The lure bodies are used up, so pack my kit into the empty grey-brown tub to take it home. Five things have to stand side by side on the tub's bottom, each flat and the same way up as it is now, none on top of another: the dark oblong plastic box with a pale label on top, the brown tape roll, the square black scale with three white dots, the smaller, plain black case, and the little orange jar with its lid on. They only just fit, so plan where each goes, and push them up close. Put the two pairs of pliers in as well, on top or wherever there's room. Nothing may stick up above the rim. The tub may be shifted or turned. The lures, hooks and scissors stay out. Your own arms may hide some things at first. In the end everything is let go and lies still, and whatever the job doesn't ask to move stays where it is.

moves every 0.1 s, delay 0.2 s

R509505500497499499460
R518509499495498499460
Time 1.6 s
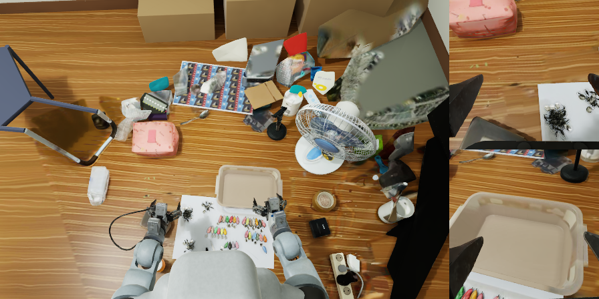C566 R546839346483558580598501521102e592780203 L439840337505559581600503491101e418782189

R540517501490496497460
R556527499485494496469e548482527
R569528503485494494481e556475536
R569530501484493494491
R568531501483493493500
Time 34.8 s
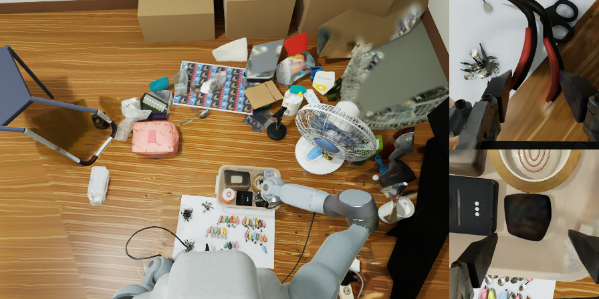C566 R549870347499599511600500510075e609739300 L469872284533592522559498419048e420780187

R490492438499482500467 L519488569502506499490e522535562
R489498437499482500485 L520493570502505498490
R486503437499481500494 L519497569502506500490
R483506437499481500500 L522498567501506500490
R476510441498481500500 L527499564500506500490e523510569
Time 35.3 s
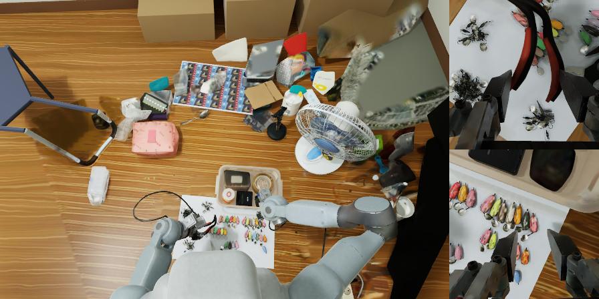C566 R545866321496599512591499541032e615735295 L477866318535591521550500413048e424794218

R470513445498481500500 L529500563501506500490e526504568
R463516453499481500500 L536499560500506499490
R460519456499482500500 L536501557500506500490
R456521464499484500500 L541501554500506500490
R456523469499485500500 L543502551500505500490
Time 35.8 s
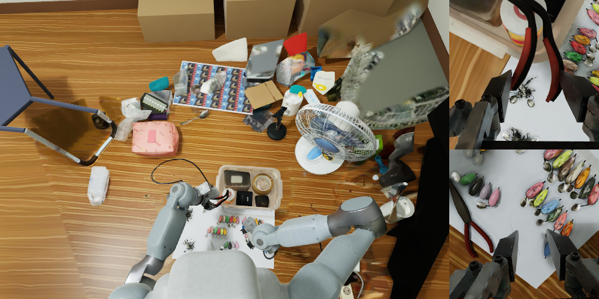C566 R528872296492599509572500569031e607744298 L492866350538591517541500409048e434795252

R462520479500488500500 L539501544500505500490
R470517484500491500500 L534501536500504500490e519477548
R481512492500494499500 L522501524e508481534
R489509495500496499500 L511502515500502502490
R496505499e488499507 L505501506
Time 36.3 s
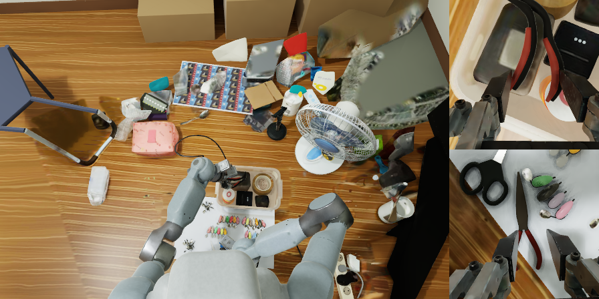C566 R510881284490599506557501582031e591755304 L510866371539591514534500406048e446788276

R499502499e493497506 L502499503
R501500502 L501498501
L502498501
L502498501
L502498501
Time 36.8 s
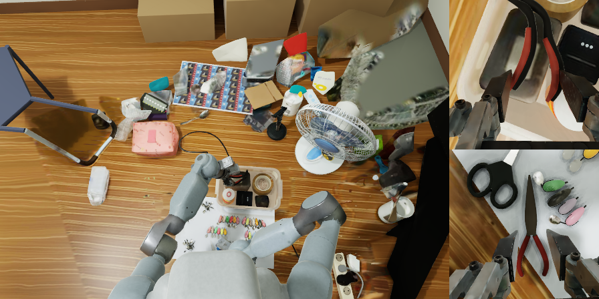C566 R509882284491599506556500583031e587756306 L511867372539591513533500406048e447785281

L501498502
L501498501
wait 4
R500505500 L504505501
R499510500 L509510503
R499515499 L505518502
R498517499 L501523501
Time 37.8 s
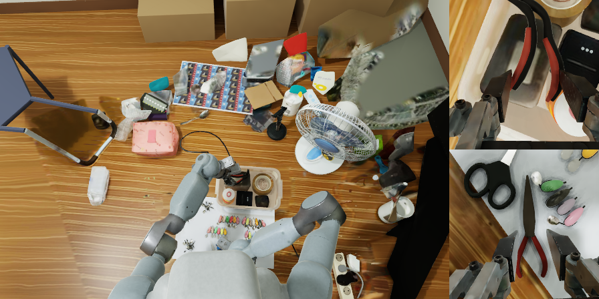C566 R509884284491599506556500583031e586757306 L514868373540591514534500406048e447784282

R499516500e489504503 L498523499
R499514500e489503503 L497519500
R500511501 L498514500
R500509500 L497512500
R499506499 L498508500
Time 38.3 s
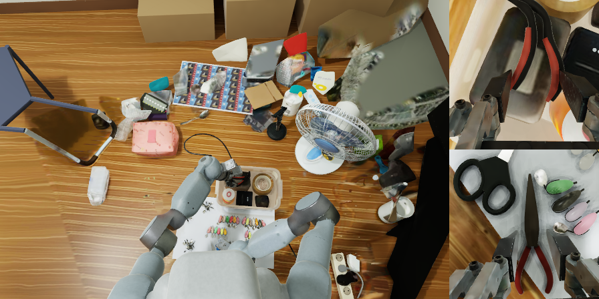C566 R509891285491599506556500583031e582760306 L514878373539591514533500406048e447781286

R499504499 L498505500
R499502499500500500469 L500502501500500500514
R499501498500500500469 L500502500500500500508
R499500499500500501480e496498503 L499502499500500501507
R499500499500500501489e496498503
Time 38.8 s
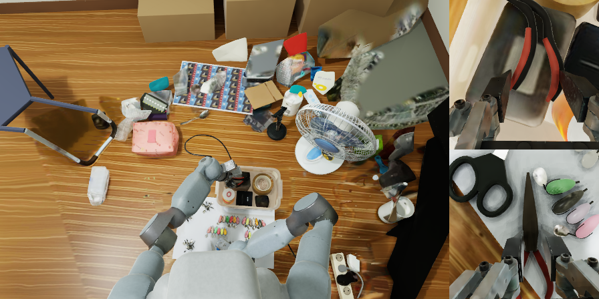C566 R509893284491599506556500583012e581760306 L514880373539591514533500406055e447780288

R499500499500500500489
R499500499500500500489
hold
hold
hold
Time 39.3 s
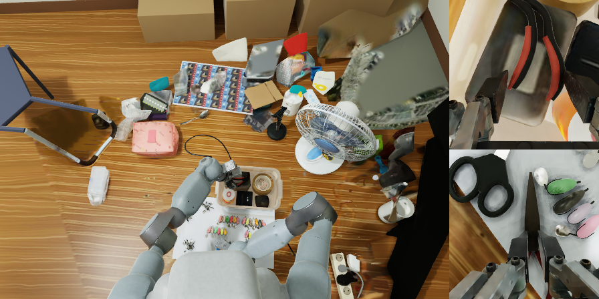C566 R508893284491599506556500583012e581758307 L514880373539591514533500406055e445780287

R500490500 L499492499
R500481500 L498483499
R502461508500497500490 L493466499
R504446516500494500490 L490454497
R509448537501492501490 L472460490502499498540
R515457551501490501490 L456471481502498498540e440505476
R523471564502489500490 L442486474501497499534e437504469
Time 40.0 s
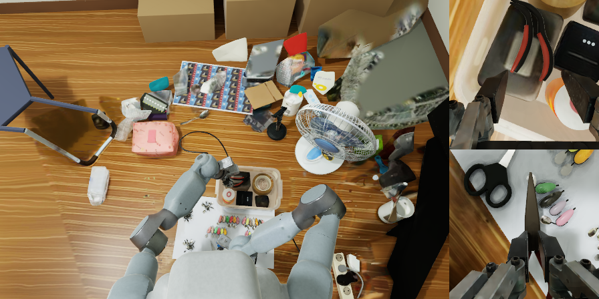C566 R510874289490599503549502587012e586746312 L508864370539591514534500406067e433781282

R525481567502489500490e501444515 L444489475502498499515
R529491571502490499490e493450515 L445491472501498498505
R530495574503489498490 L442491474501497499500
R530498573502490498490 L443491475501497499500
R528499571502491499490 L444492474500497498500
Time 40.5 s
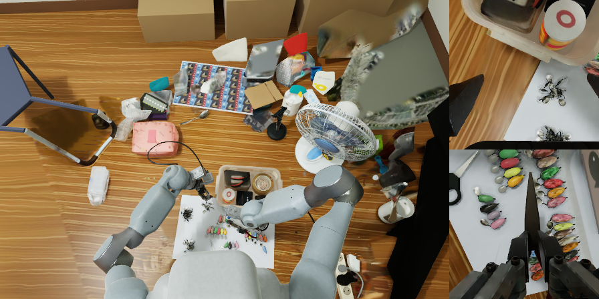C566 R521866320489599502529502596012e588723318 L476860356539591517540501408100e407782265

R526500566502492499490e482482509 L450493477500497499500e471494462
R524500557502493499490e481487509 L457494482501498499500e479494466
R517499540502495499490 L473495488
R513499527502497499490 L479497493500498500500
R504500512 L493497497
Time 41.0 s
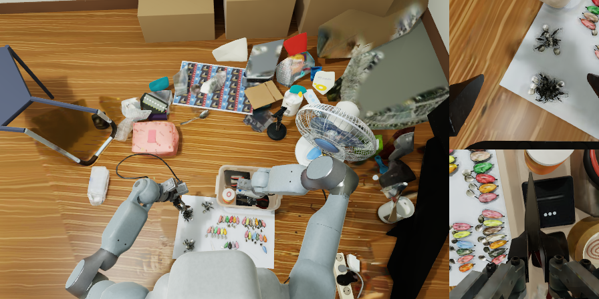C566 R531866348489599501515501599012e582714321 L453858345540590519543500410100e393779249

R502499506 L498498499
L500499500
hold
L499499502
L499499502
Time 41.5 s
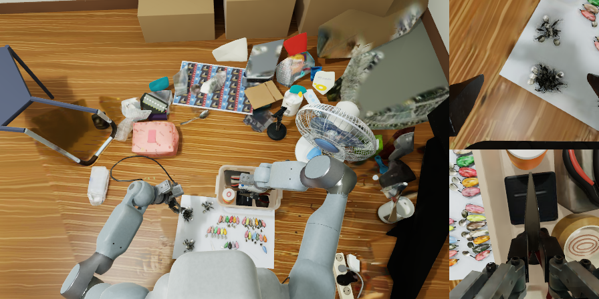C566 R532866351489599502513500599012e581715322 L452857344540590520544500410100e391778246

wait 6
R500510500
R500519500
R500528499
R500531500
R500529500
R500525501
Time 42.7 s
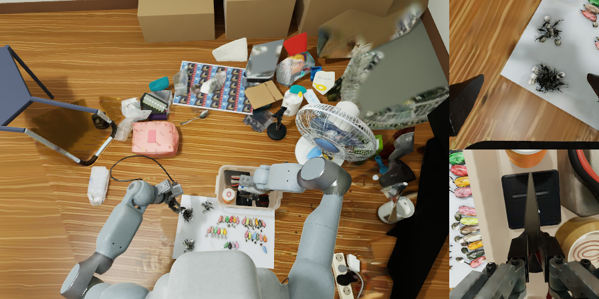C566 R532875351489599501513500599012e578721322 L452857344540590520544500410100e391778246

R500519502
R500516501
R500511500
R499507499e503510497
R499503500500501500514e504507497
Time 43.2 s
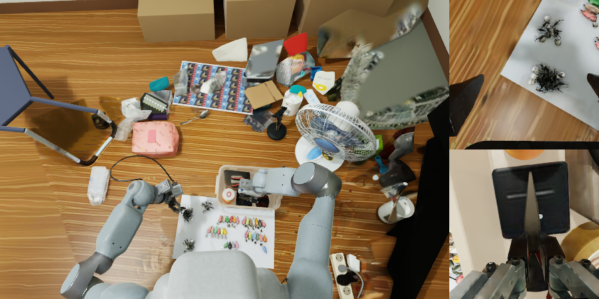C566 R532884351489599502513500599012e575729322 L452857344540590520544500410100e391778246

R499502500499501500513
R500501500499500500511
hold
hold
hold
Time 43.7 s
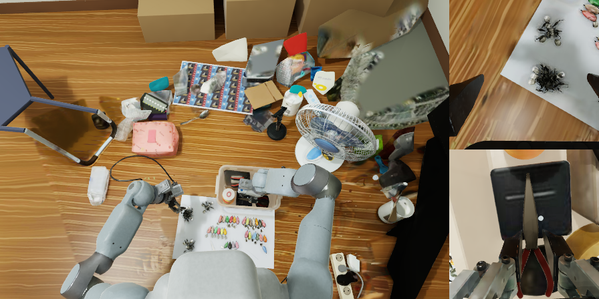C566 R532885351489599501513501599023e576730321 L452857344540590520544500410100e391778246

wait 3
R500491500
R500482500
R501460502
R502444501501501501500
R502434504502501506540e539451488
R503432503502501510540
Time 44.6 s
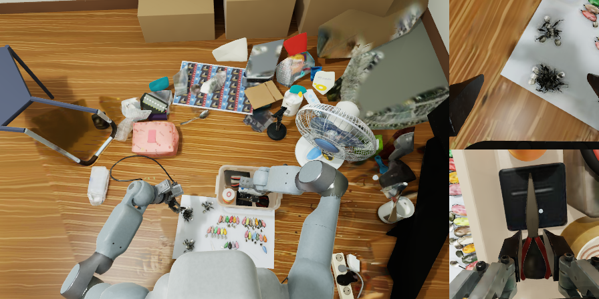C566 R533871351489599501514500599023e583720320 L452857344540590520544500410100e391778246

R505440505502502511540
R503448506502501511540
R504465503501501508536
R503478503501501505523e520492485
R500490500501500502509e511499491
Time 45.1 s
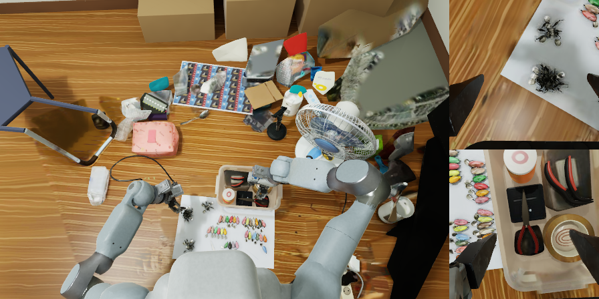C566 R536844353472596504516500599091e599703312 L452857344540590520544500410100e391778246

R499496500
R498498500
R500498501
R500499501
R500499501
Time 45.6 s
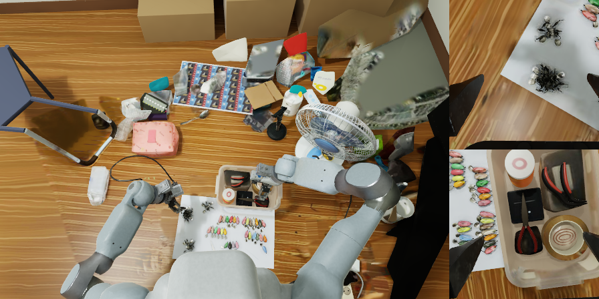C566 R536842353471596504516500599100e603702309 L452857344540590520544500410100e391778246

hold
hold
hold
hold
hold
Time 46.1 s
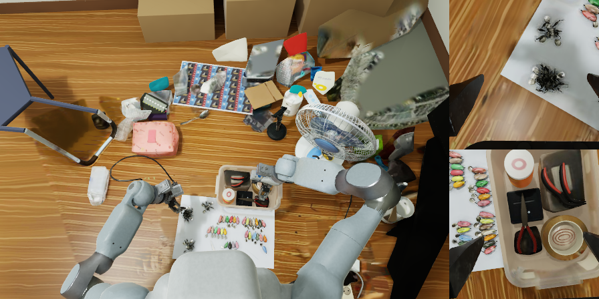C566 R536842353471595505516500599100e604702309 L452857344540590520544500410100e391778246

hold
hold
hold
hold
hold
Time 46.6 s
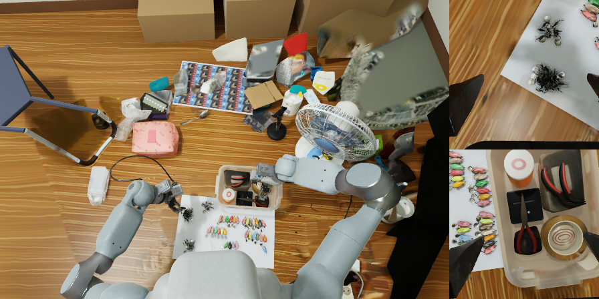C566 R536842353471595505516500599100e604702309 L452857344540590520544500410100e391778246

done
